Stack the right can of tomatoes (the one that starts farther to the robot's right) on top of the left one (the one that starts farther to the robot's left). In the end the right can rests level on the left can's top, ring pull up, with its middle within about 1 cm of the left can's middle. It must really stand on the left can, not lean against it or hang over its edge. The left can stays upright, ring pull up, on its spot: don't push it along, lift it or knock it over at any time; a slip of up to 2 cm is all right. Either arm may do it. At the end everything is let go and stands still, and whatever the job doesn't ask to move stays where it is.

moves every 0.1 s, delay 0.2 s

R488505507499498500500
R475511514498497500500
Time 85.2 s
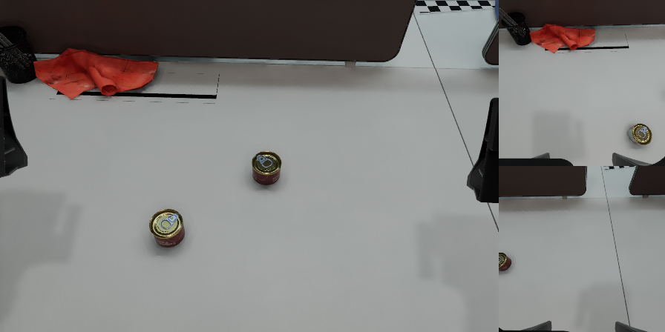C552 R569593317504564577600502493075 L424594325505570571600500494073

R467516518497496500500
R467522519495497500500
R469523519494497499500
R470521520495498499500
R469520521496497499500
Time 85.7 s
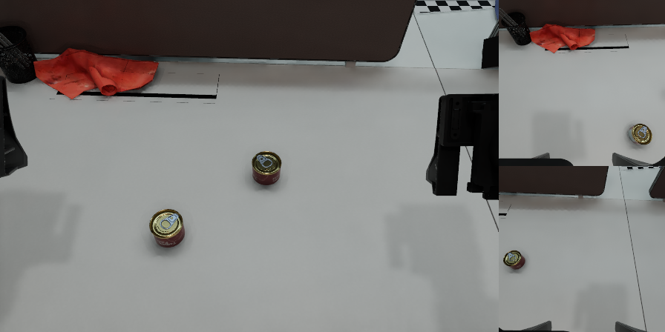C552 R558596323497565576600502502075 L424594325505570571600500494073

R468521520495497499500
R469521519495496499500
R469523520495496499500
R468523520495495499500
R468524519494495499500
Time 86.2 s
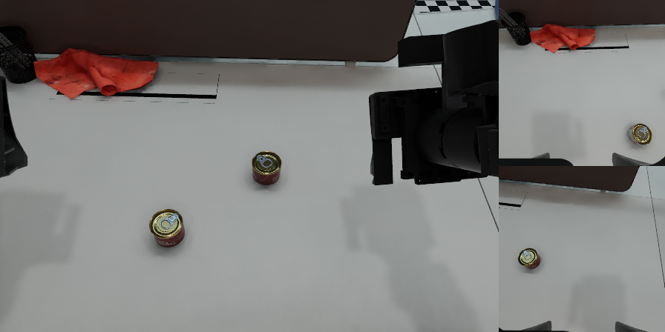C552 R545603331492569572599501510075 L424594325505570571600500494073

R467525519494495499500
R467526520494494499500
R468526518494494499500
R467528518494493499500
R466530518493492499500
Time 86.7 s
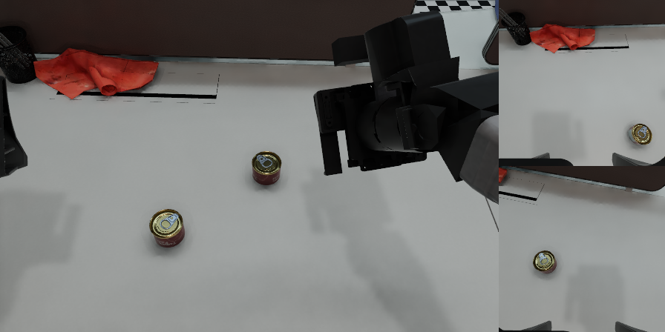C552 R531611340486573567598501519075 L424594325505570571600500494073

R467530516493492499500
R467534515492491499500
R468536513492490498500
R470535512492490498500
R478529506493492498500
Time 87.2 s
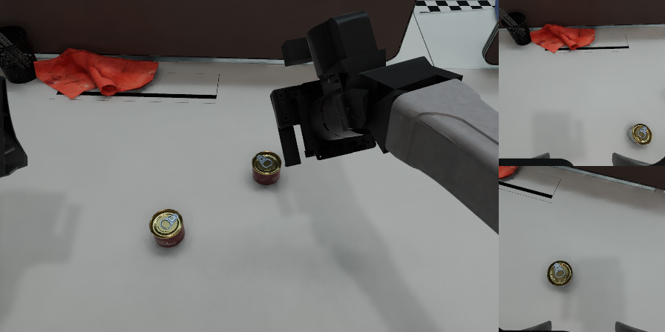C552 R520618349482575563596501527075 L424594325505570571600500494073

R483528504494493499500
R487526504494493499500
R488527504494493499500
R489529502494494499500
R490528499493494498500
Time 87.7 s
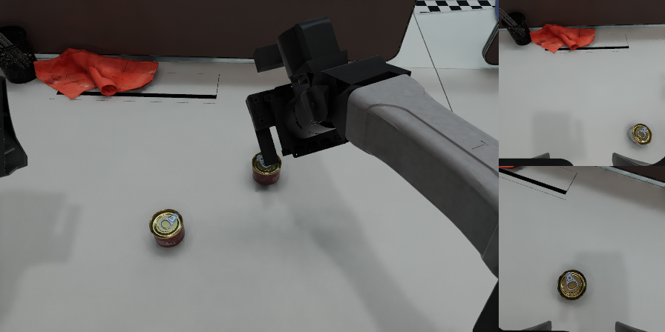C552 R513624354478578559594502534075 L424594325505570571600500494073

R491525499494495498500
R491522499495495499500
R491522498495495499500
R491523499495496499500
R491523498495496499500
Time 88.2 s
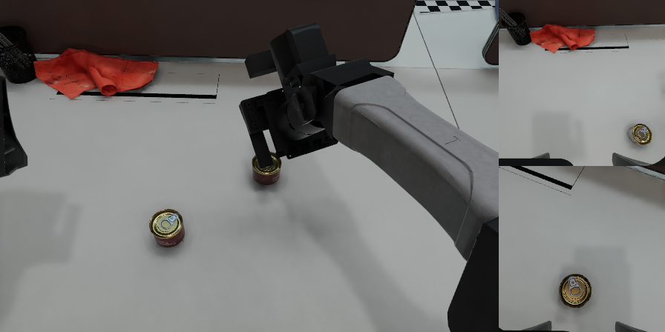C552 R511628356476579556593502538075 L424594325505570571600500494073

R493522496495497499500
R494519495495497499500
R495517495495497499500
R496516495495497499500
R496517495495498499500
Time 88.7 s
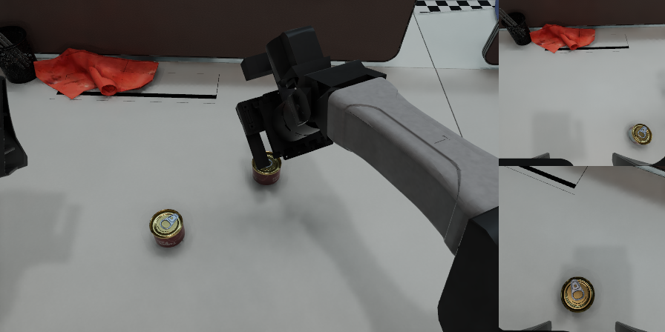C552 R510630357474579555592502539075 L424594325505570571600500494073

R497518495495498499500
R497516495496498499500
R498510496497499499500
R499504497
hold
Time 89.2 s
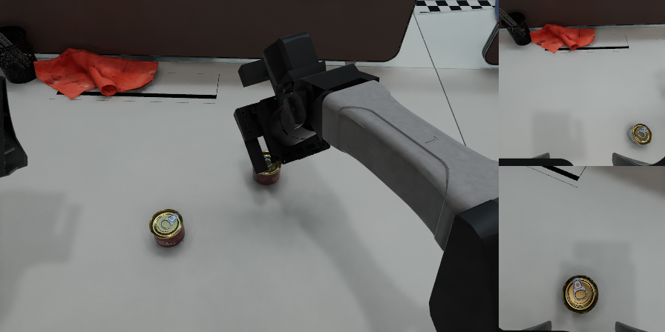C552 R509634356474582552591503541075 L424594325505570571600500494073

hold
hold
R497508505
R494515510
R493521512
R493520512
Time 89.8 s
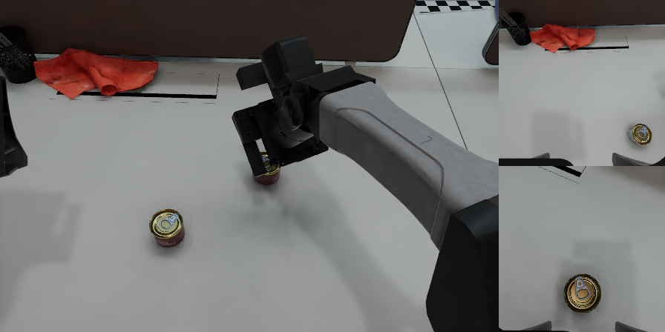C552 R508635356474582551591503541075 L424594325505570571600500494073

R494513511
R495503510
R495500510503500501500
R495500510503500501500
R496503509
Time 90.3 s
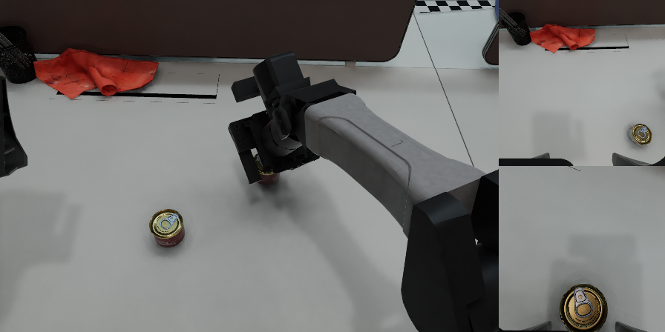C552 R507643359475584549591503541075 L424594325505570571600500494073

R496506508
R496506508
R496506508
R496502507
R497499506
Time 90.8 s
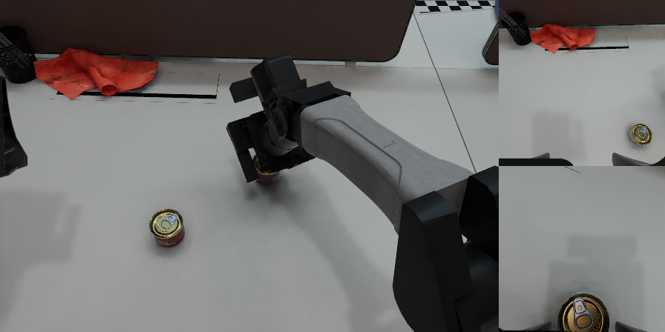C552 R506646361475583549591503541075 L424594325505570571600500494073

R497497505
R498496504
R498497504
R498497504
R499497503
R499499502
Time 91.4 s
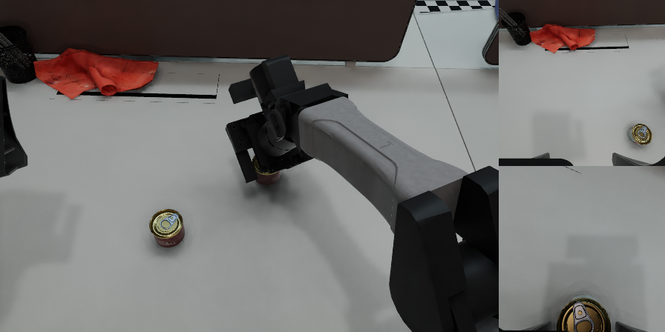C552 R505647362474583550591503541075 L424594325505570571600500494073

hold
hold
R501500500500500500466
R501500500500500500466
R501500500500500500480
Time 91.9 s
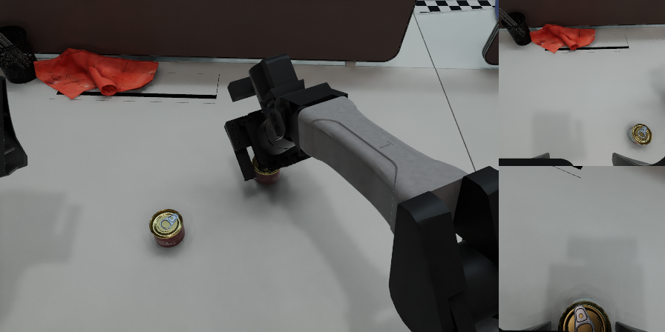C552 R505646362474582551591503541060 L424594325505570571600500494073

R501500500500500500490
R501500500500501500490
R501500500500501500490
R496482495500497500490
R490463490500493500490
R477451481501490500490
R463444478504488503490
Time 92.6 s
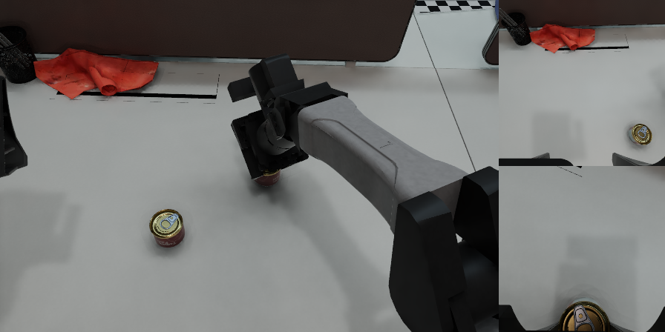C552 R505645361475584549591503542051 L424594325505570571600500494073

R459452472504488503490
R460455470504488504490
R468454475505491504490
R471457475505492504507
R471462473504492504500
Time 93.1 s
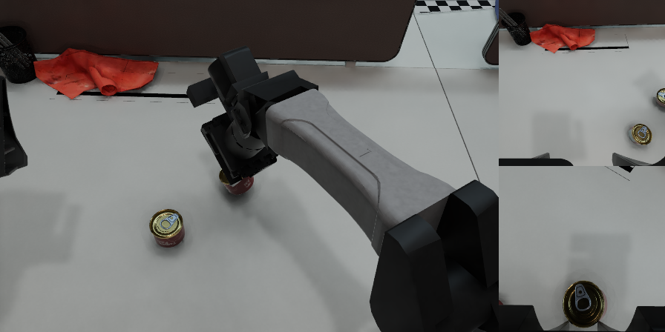C552 R492637351470585543584503554038 L424594325505570571600500494073

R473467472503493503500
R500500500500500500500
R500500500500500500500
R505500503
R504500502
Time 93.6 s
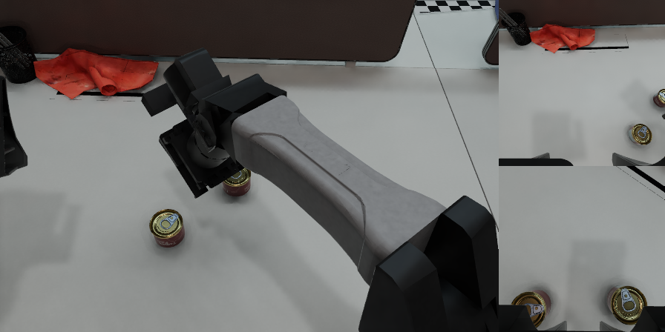C552 R481632343464583542578503562039 L424594325505570571600500494073

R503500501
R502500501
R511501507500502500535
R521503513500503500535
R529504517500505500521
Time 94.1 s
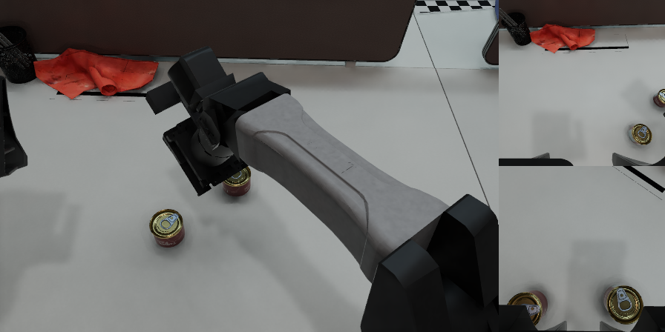C552 R481632344464583543579503562053 L424594325505570571600500494073

R535507518499505499500
R532512515498505499500
R525514513499504500500
R513521508498503500500
R506526503497502500500
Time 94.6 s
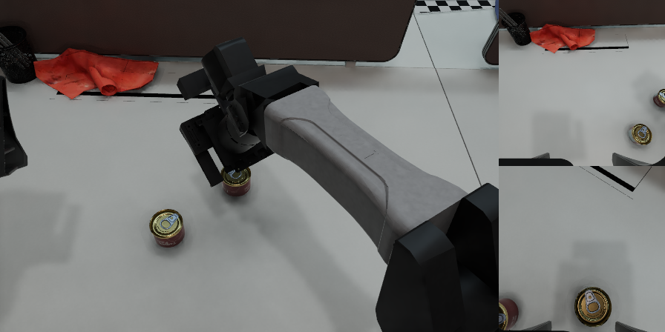C552 R491633352467581547583502556075 L424594325505570571600500494073

R502527501497502500500
R503526496495502498500
R504527495494502498500
R504524497495503499500
R503521498496503499500
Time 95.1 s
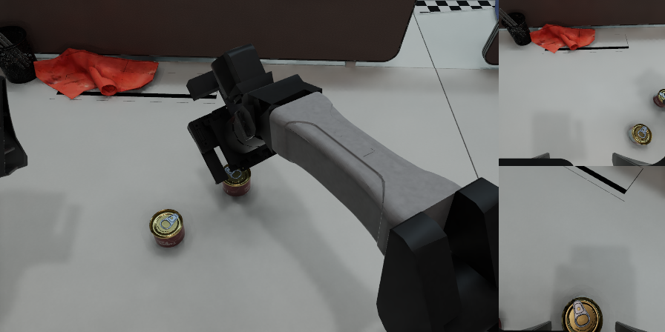C552 R492638356466580550584502554075 L424594325505570571600500494073

R503519498497503499500
R503520498497503499500
R503521498497503499500
R504522496496503498500
R505521494495503498500
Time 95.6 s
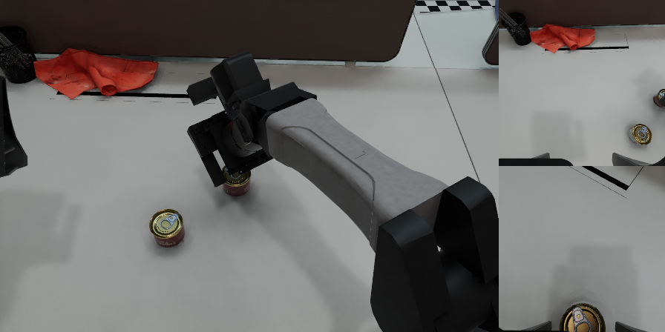C552 R491641357466580550585502553075 L424594325505570571600500494073

R506518494495503498500
R506515495496502498500
R506513495496502498500
R506513495496502498500
R505512495497502498500
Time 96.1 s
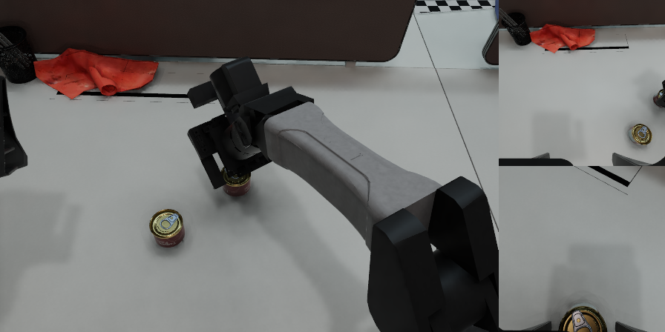C552 R490643358466580550585503552075 L424594325505570571600500494073

R505510495497501498500
R504506497
R502501499
hold
hold
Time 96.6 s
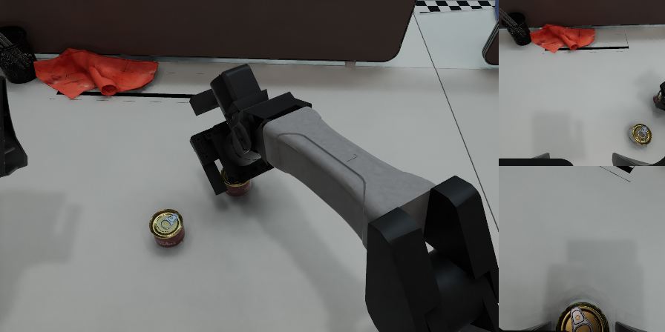C552 R491646356468582547586503551075 L424594325505570571600500494073

hold
R500499502
R499499504
R498498504501500500464
R497496505502500501464
R497491507503500502479
R497490507503500502488
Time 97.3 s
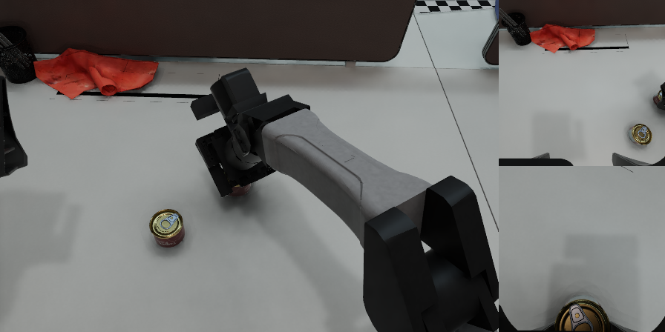C552 R492648355470584546586503551055 L424594325505570571600500494073

R496490507503500502488
R496490507503500502488
R496490507503500502490
R497491506503500502490
R498493504
R499495502
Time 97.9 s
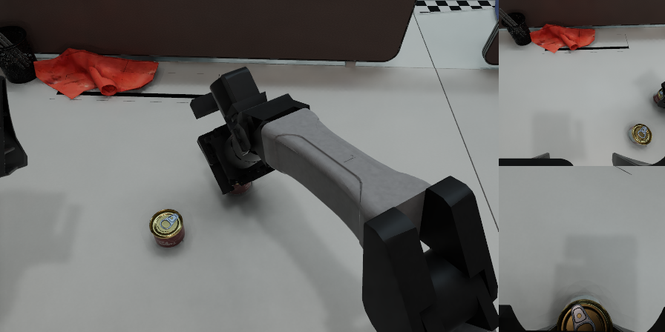C552 R492647356469583547586503551051 L424594325505570571600500494073

R499495502
R499496501
R499496501
R500496501
R500496500
R500496500
R500497500
R500497499
R500497499
R500497499
R500497499
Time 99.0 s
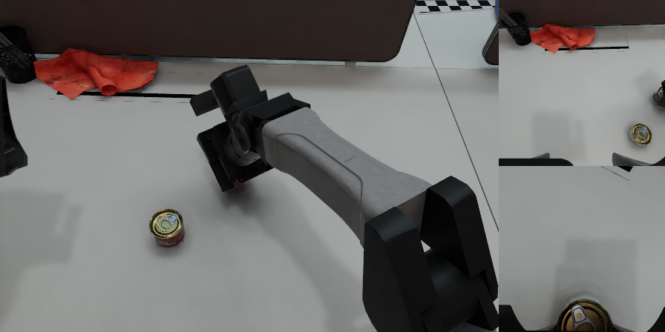C552 R491647357469582548586503551051 L424594325505570571600500494073

R500498499
R500498499
R500498499
R500498499
R500498499
R500498499500500500524
R500498499500500500524
R500498499500500500518
hold
R501503499
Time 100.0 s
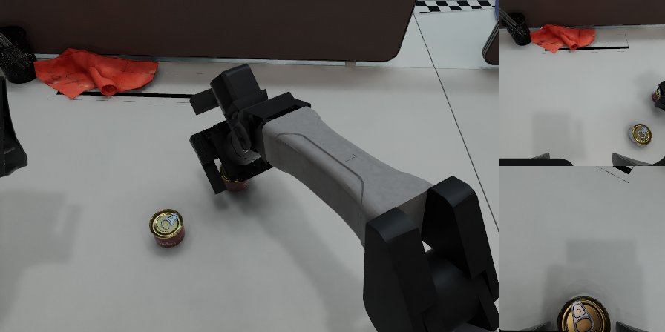C552 R491646357468582548586503551075 L424594325505570571600500494073

R501504499
R501504499
R500503501
R499503504
R498502507
R496501510
R497509507
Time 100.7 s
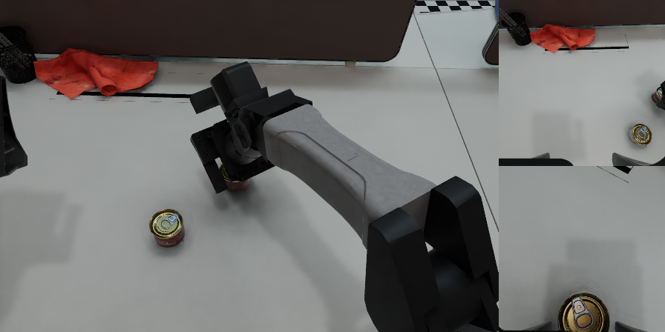C552 R492645357469582548586503551074 L424594325505570571600500494073

R500519503497500498500
R501523501496500497500
R501522502497500498500
R500521502497500498500
R501519501497500498500
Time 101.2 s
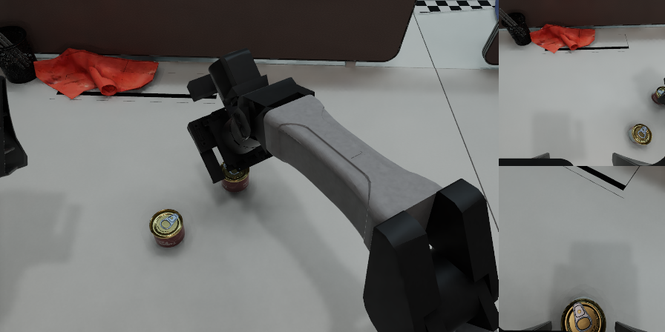C552 R491641358468581550586503551074 L424594325505570571600500494073

R501512501
R501504501
R500496502
R499495502
hold
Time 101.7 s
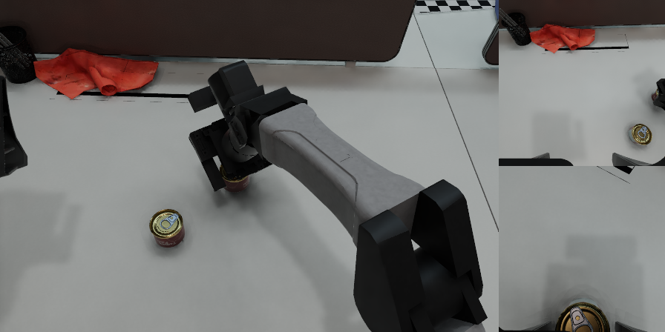C552 R491647359469583547586503551074 L424594325505570571600500494073

hold
hold
hold
R500501499500500500464
R500501499500500500464
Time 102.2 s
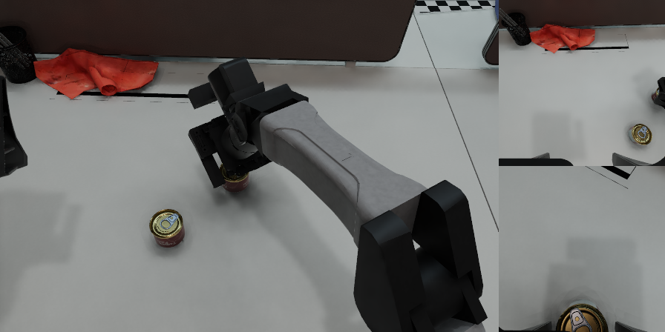C552 R491646359469582548586503551074 L424594325505570571600500494073

R500501499500500500479
R500501499500500500488
R500501499500500500488
R500501499500500500488
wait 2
R501501498
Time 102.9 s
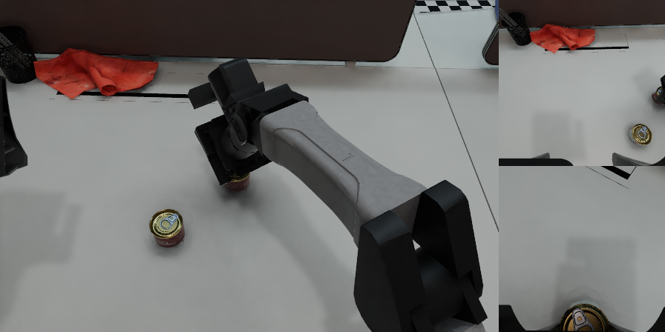C552 R491646359469582548586503551051 L424594325505570571600500494073

R501501498
R501501497
R502501497
R502501498
R501501497
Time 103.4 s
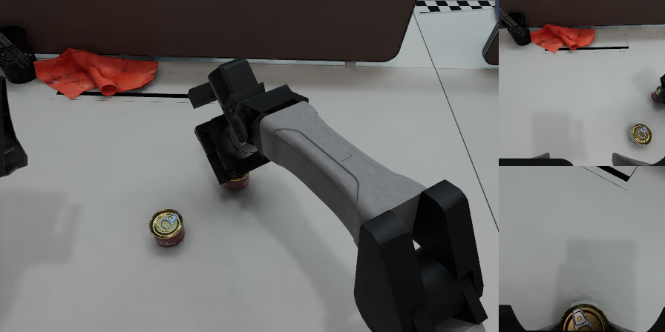C552 R490646359468582548586503551051 L424594325505570571600500494073

R501501498
R501501498
R501501498
R501501498
R501501498
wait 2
R497481495500497500490
R493462490500494500490
R480448484502491501490
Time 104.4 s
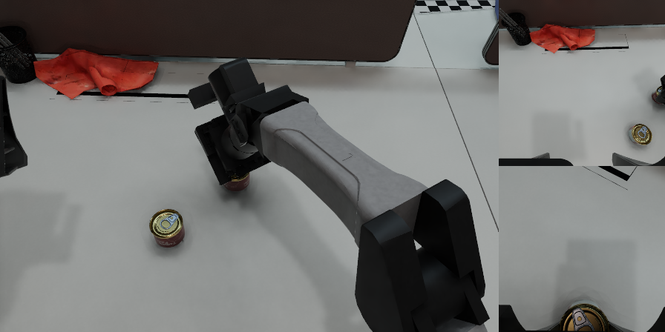C552 R491646359469582548586503551051 L424594325505570571600500494073

R466437486508489505490
R453441484511489508490
R452448477509489508490
R459450478509491508490
R464456478508492507490
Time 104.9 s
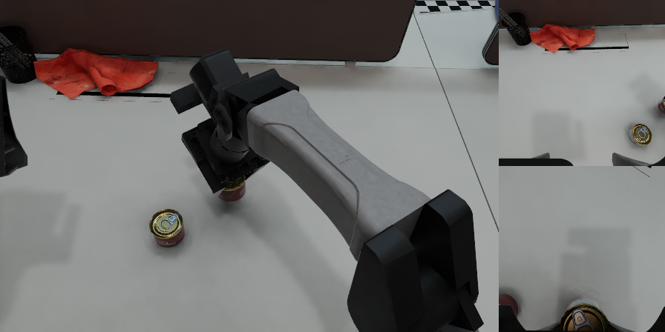C552 R485637346469587538581502559051 L424594325505570571600500494073

R467463478507493507490
R468469480507494507490
R473472487507496507490
R476475490507497507490
R479477494507498507490
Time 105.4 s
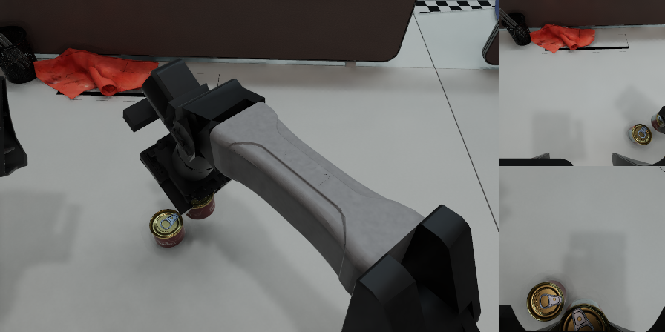C552 R476633336465587535575503567051 L424594325505570571600500494073

R481477495507498507490
R480476496507498508490
R481474497507498508490
R482475498506499507490
R483476498506499507490
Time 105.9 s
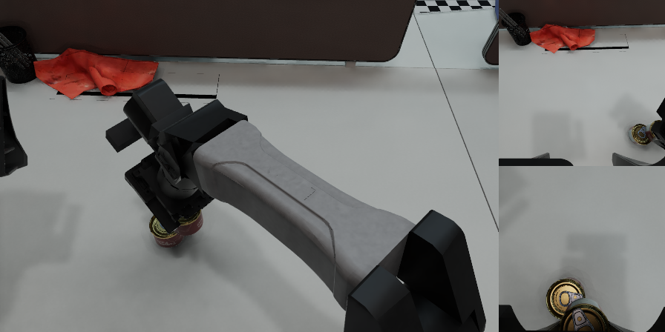C552 R472636331464587534572503570051 L424594325505570571600500494073

R482477499506499507490
R482478498506499507490
R483478499506499507490
R485478500505499506490
R486478502505499506490
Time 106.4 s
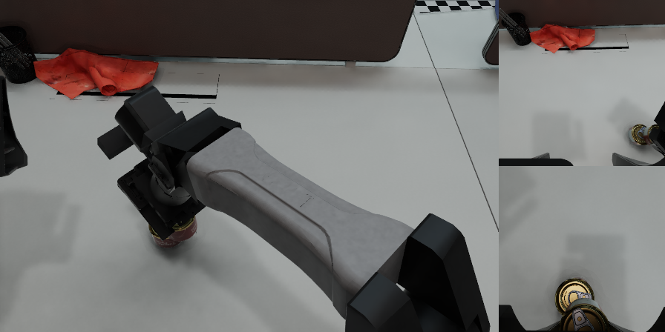C552 R470636328462586534571503571051 L424594325505570571600500494073

R487478504505500506490
R488478504505500506490
R488478504505500506490
R488479504505500506490
R490479505505500505490
R494481505504500504490
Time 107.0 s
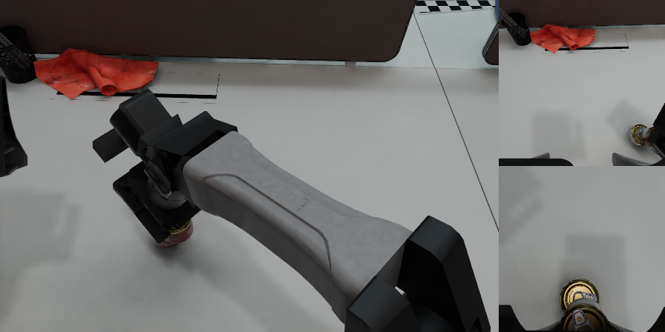C552 R468636327461585535570503571051 L424594325505570571600500494073

R496485505503500504490
R497490504502500503490
R499495503
hold
R501502501
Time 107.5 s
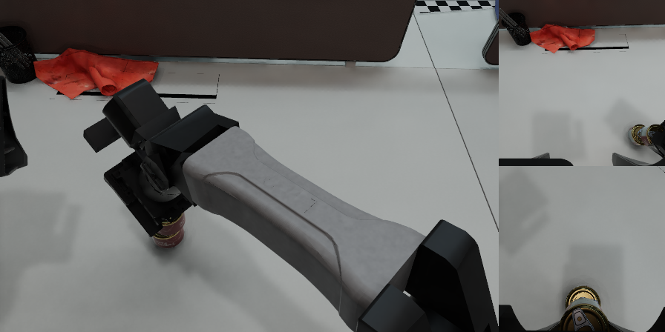C552 R466630328457582538570503572051 L424594325505570571600500494073

R501503500
R500503500
R500503500
R500502500
R500503500
R500502500
R500502499
R500502499
R497503502
R495504504
R493508505
R494519504498500497490
R498532500496500495490
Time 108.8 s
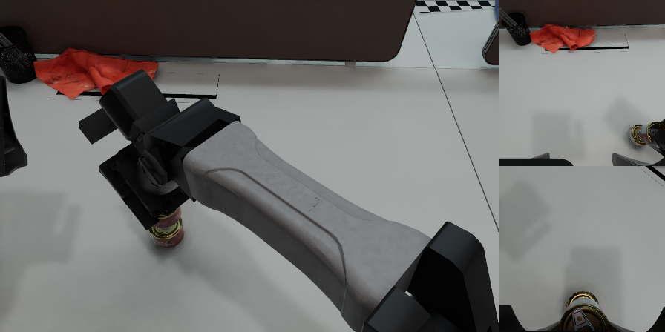C552 R464626330455580540570503572051 L424594325505570571600500494073

R501538499495500494490
R503536498495501495490
R503535498496501495490
R504537497495501495490
R506540495494500494490
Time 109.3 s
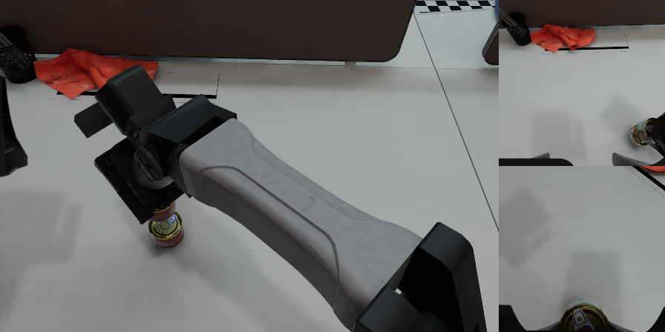C552 R463626332454578542570503572051 L424594325505570571600500494073

R507538494494500494490
R507536494494500494490
R506534494494500494490
R506532494495500494490
R505532494495500494490
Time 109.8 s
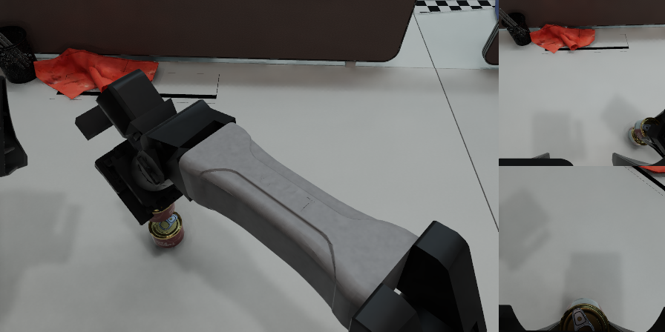C552 R462628332454578542570503572051 L424594325505570571600500494073

R505530495495500494490
R504522497496500496490
R503511498498500498490
R502501498
R501499498
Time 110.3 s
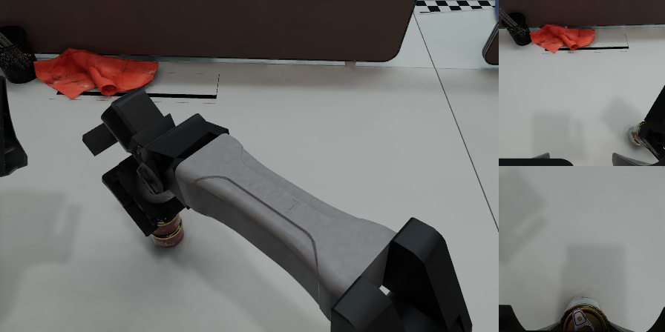C552 R463636331457582538570503572051 L424594325505570571600500494073

R502499499
R502499499
R502499499
R501499499
hold
hold
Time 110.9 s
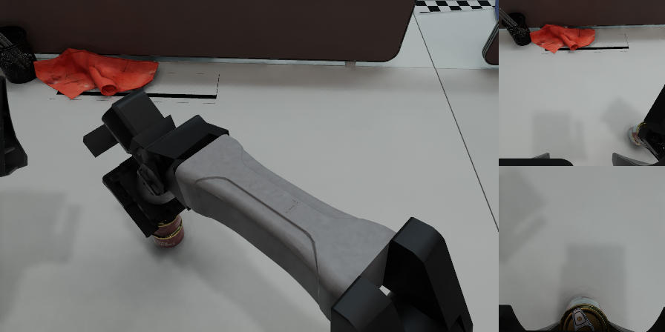C552 R463636331457582538570503572051 L424594325505570571600500494073

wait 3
R501499499500500500524
R501499499500500500524
R500498500500500500518
R496492503
R495491504502500502500
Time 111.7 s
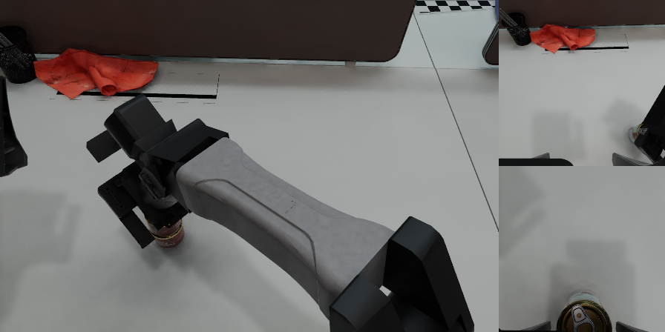C552 R465638330459583537570503571076 L424594325505570571600500494073

R495491505502500502500
R496491505503500502500
R501472499502500502500
R509456493
R515439487502500502500
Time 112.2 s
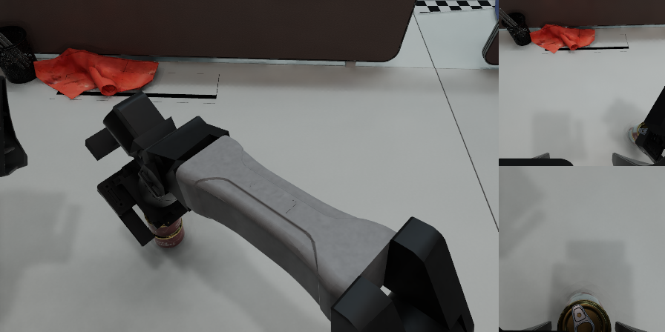C552 R465637330459583537570503571075 L424594325505570571600500494073

R517427484505500505500
R511439489506500506500
R507463494504500504500
R505493495
R504512496497500497500
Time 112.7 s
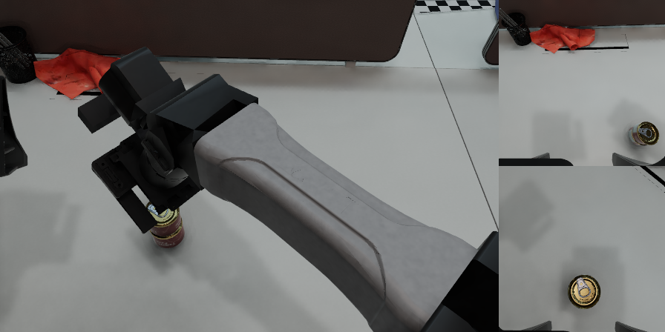C552 R469616325456581539570503572075 L424594325505570571600500494073

R503513497498500497500
R503513498498500497500
R503512498498500497500
R502508500
R501508500
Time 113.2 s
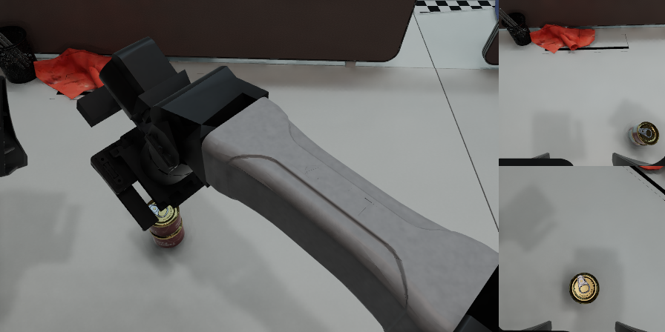C552 R470615324456581539570503572075 L424594325505570571600500494073

R501507500
R501506500
R501506500
R500505500
R500503500
hold
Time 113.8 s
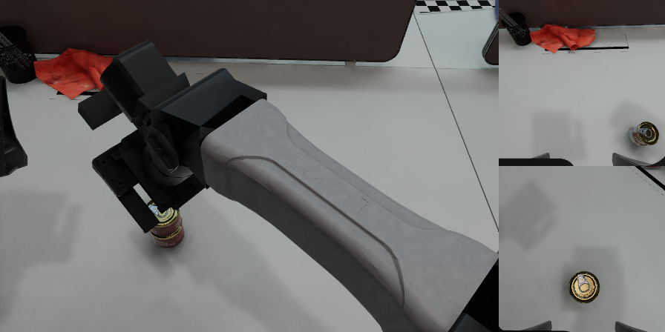C552 R470616324457582538570503572075 L424594325505570571600500494073

hold
R500498500
R500498500
R500498500
R500498500
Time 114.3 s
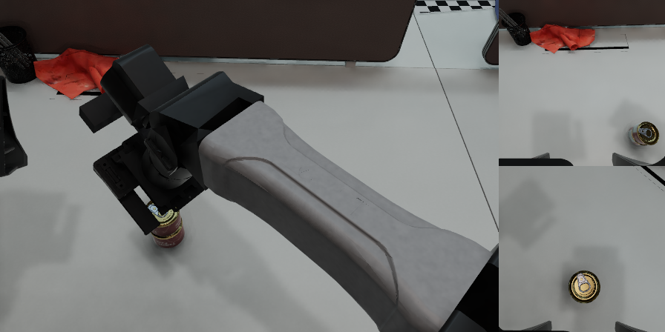C552 R470617324458582538570503571075 L424594325505570571600500494073

R500498500
R500498500
R500498500
R500498500
R500498500
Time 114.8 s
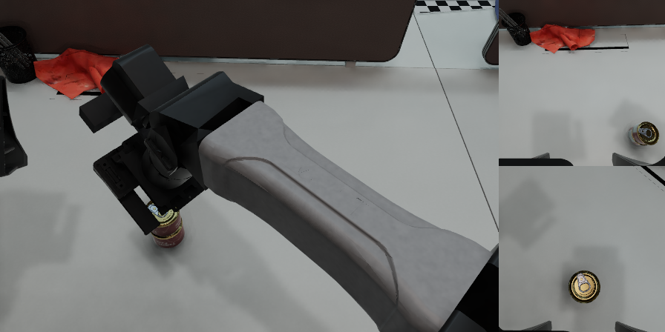C552 R470617324458582538570503571075 L424594325505570571600500494073

hold
R500498500
hold
hold
hold
